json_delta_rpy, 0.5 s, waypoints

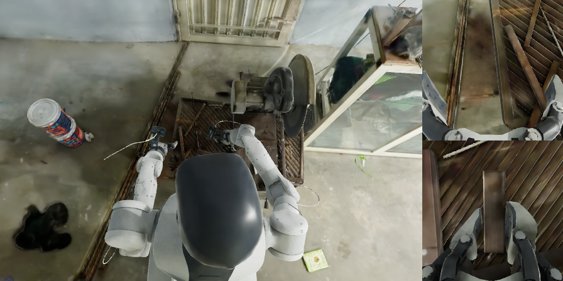R 499 -18 68, 27 55 -79, 96 -22 17, 25. L 451 256 121, 80 -10 -59, -13 -99 -2, 126. Camera -25 8 1343, 37 0 -93, 6 -100 2

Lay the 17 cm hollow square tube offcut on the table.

{"right": {"position": {"x": 68.9, "y": 11.7, "z": -37.3}, "rotation": {"roll": -0.8, "pitch": 0.2, "yaw": 0.9}, "grip": 0.00}}
